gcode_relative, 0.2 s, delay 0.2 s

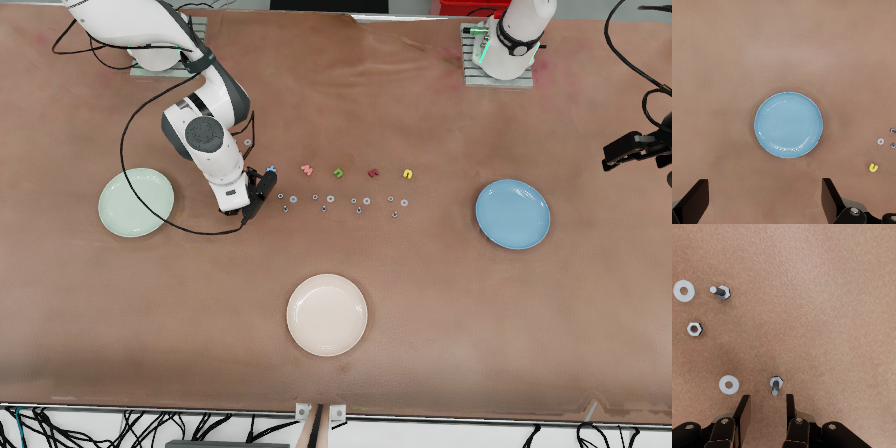R 489 -214 38, -1 1 -100, 89 -46 -1, 32. L 550 529 419, -6 2 -100, 7 -100 -3, 89. Camera 870 25 1033, -31 0 -95, -2 100 1

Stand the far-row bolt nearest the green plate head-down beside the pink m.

T1 G91 G1 X-0.6 Y-0.2 Z-4.3 A0.0 B-0.2 C-0.1 S31.8
